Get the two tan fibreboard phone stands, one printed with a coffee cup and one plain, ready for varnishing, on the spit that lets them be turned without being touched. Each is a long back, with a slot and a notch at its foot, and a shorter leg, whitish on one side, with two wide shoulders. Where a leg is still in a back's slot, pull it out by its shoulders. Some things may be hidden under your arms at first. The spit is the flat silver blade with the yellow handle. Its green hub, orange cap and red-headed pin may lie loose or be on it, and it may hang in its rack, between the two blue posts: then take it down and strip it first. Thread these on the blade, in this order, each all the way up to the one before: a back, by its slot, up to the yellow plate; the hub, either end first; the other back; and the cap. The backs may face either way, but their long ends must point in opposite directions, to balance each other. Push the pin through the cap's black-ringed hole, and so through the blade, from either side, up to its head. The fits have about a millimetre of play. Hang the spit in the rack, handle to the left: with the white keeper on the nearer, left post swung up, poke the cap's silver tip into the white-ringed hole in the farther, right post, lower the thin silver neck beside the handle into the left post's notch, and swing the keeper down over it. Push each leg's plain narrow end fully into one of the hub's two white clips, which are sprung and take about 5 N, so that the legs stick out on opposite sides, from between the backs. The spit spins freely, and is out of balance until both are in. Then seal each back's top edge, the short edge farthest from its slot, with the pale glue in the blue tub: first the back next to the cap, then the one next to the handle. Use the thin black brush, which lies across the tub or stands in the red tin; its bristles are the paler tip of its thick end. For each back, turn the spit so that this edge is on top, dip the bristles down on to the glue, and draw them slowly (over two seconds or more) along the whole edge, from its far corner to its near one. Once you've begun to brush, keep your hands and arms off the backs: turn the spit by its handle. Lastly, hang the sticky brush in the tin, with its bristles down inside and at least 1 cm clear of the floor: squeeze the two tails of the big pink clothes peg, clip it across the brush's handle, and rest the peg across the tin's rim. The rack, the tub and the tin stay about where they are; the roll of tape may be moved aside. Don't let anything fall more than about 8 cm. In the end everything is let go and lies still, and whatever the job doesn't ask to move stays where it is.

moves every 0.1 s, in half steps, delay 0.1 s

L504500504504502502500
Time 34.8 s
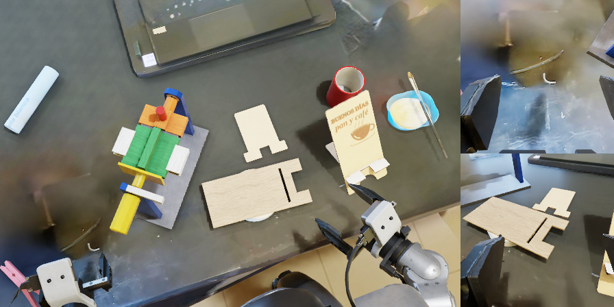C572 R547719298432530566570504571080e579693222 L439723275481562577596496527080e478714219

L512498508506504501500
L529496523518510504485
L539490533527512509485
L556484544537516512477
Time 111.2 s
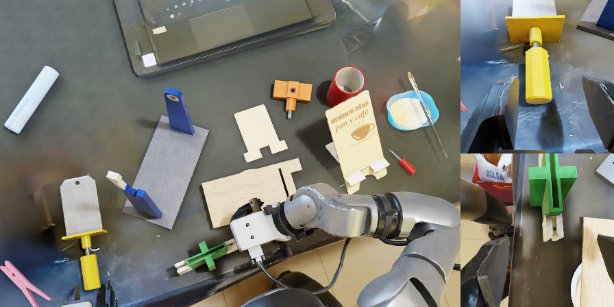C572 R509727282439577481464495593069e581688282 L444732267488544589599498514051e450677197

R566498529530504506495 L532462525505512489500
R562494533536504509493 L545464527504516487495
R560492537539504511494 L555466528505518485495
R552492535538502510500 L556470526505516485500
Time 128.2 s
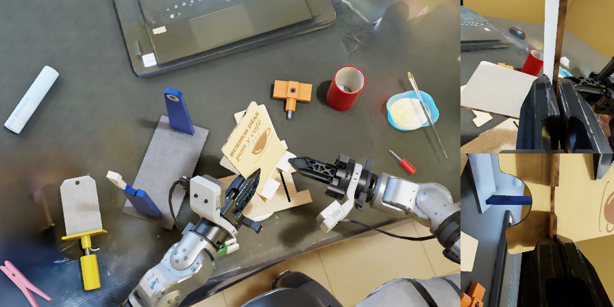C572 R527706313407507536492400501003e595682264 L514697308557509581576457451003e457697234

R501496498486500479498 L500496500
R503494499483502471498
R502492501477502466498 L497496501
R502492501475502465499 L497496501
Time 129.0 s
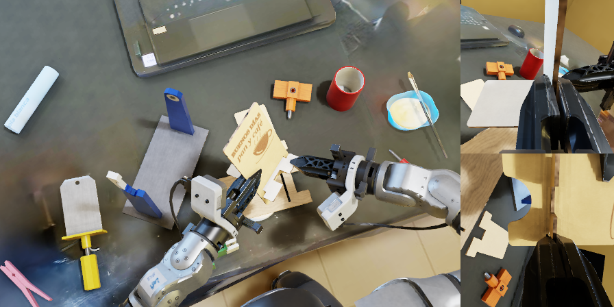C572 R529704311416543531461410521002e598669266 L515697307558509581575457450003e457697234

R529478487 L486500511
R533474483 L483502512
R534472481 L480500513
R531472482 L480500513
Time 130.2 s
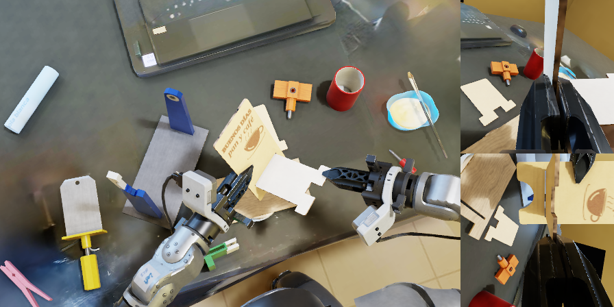C572 R539697304416545530460411521003e601665254 L511699310559509580575456450003e457697234

R513494497 L488496505
R509496500 L491496504
R505498503 L491496504
R505500503 L493496505
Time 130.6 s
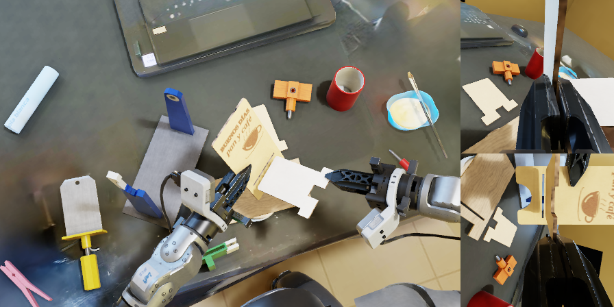C572 R540696303416544530460411520003e601665253 L511699310559509580575456451003e457697234

R505500503 L494494504
R505500503 L494494504
R505500503 L494494504
R505500503 L494494504
R505500503 L494494504
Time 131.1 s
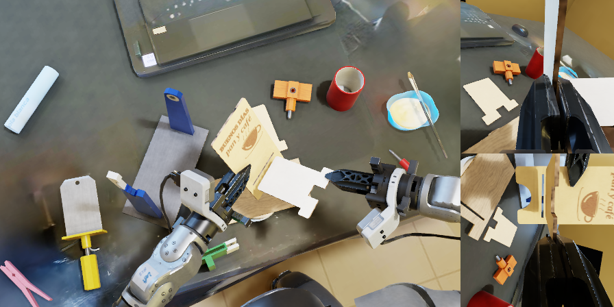C572 R540696303416544530460411521003e601665253 L511700310559509581575456451003e457697234

R505500503 L494494504
R504500502 L494494504
L495494502
L496496503
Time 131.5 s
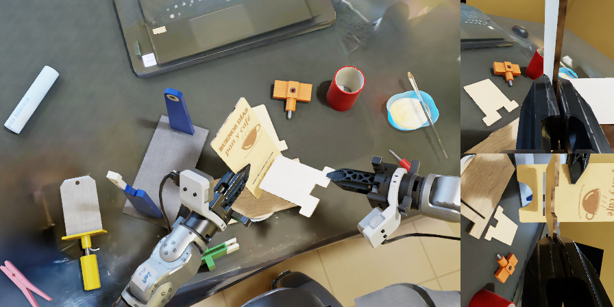C572 R541696303416545531461411522003e601665253 L510699310558509581575456451003e456697234

hold
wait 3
R508506502500504500498 L494500495498502499498
R516512504502506501498 L487500489496504498498
R538530508504514502498 L477500475488510496498
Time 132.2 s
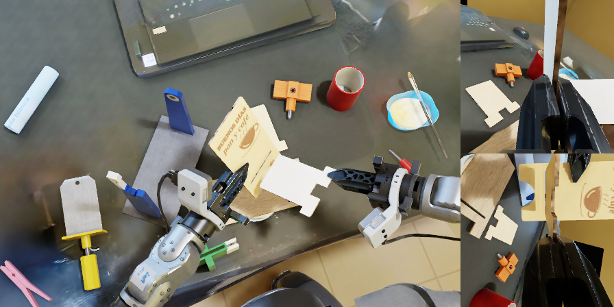C572 R542696304416544533462410522003e601666251 L508699310558509581575457451003e455695233

R554546509504518502498 L470502461483518494498
R553546506504516502498 L472502462483518494498
R553552506504516502498 L479498458484518492498
R555556507504518502498 L481494453482520491498
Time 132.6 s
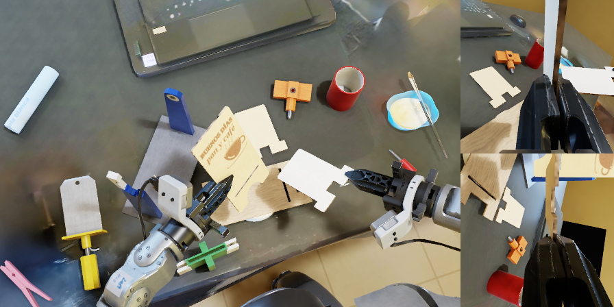C572 R550702306419541542467409524003e601671247 L503700305564514575571451449003e451691229

R562562511503520504498 L473496446480522490498
R540546504500512500498 L485496463487516491498
R542548505500512500498 L485494463487516491498
R547550505504516502498 L481494457483520489498
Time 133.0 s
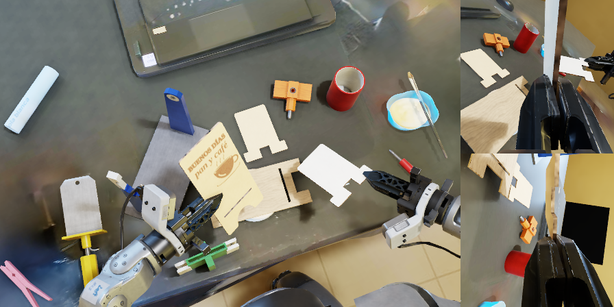C572 R560711308424537553472407525003e599678245 L500699297574517566562444445003e447686223

R560562510504520504498 L469496446479522489498e489476472
R541548503500512500498 L480496463484516492498e496492480
R541548503500512500498 L480494463484514492497
R545550504501516503498 L477494457484516492497
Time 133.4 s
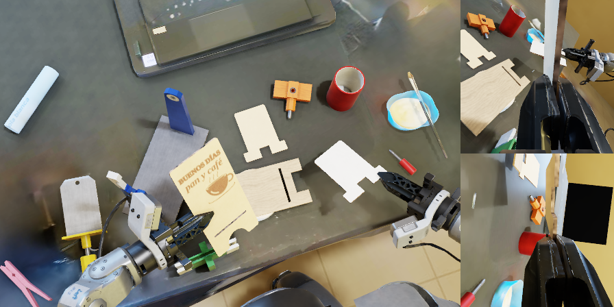C572 R567718310428533561478406525003e597683245 L496698290580520556554437444003e446683220

R555560507503520504498 L472496448480518490498
R538546499500512500498 L479494465487512491498
R530544497498508499498 L484494474488510492498
R523542498500506500498 L487494478490508493498
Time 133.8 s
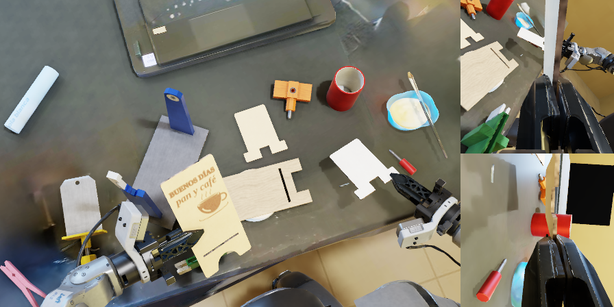C572 R575725311434529569483405525003e596687247 L493697283586521546547431445003e445679218

R524544501498506499498 L484496479489506495498
R521540497499506497498 L486500479491506496498e501502494
R513526496 L490500488493502496498e502508496
R507524495 L492500494
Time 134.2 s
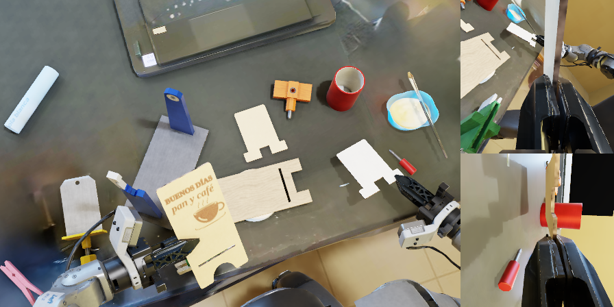C572 R579731312437528573486404524003e594689251 L491697280589520541542428445003e445678217

R501522494 L495498497
R500524496 L495500497
R501524494497496496498 L495500497496500498498
R500524496497496496498 L496502496
